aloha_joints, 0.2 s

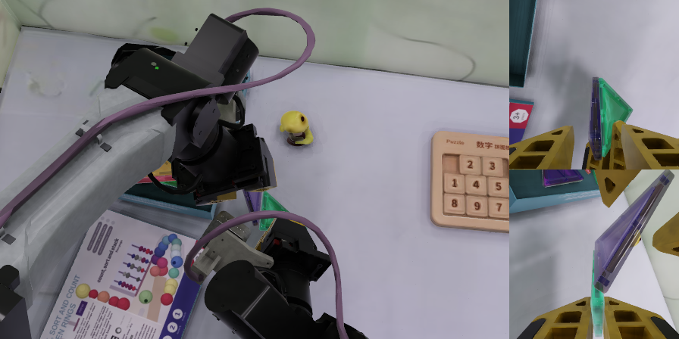R joints 59 85 30 10 41 -28, 263 -7 78, 84 12 -53, 52 -42 74, 5. L joints -24 101 79 -60 19 -40, 298 37 115, -1 -36 -93, 25 -91 34, 32. Camera 56 -2 817, 35 4 -94, 11 -99 0
[-0.418, 1.759, 1.372, -1.042, 0.333, -0.696, 0.34, 1.024, 1.479, 0.525, 0.173, 0.716, -0.485, 0.05]

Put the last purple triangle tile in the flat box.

[-0.419, 1.777, 1.375, -1.045, 0.346, -0.698, 0.34, 1.024, 1.479, 0.525, 0.173, 0.716, -0.485, 0.00]
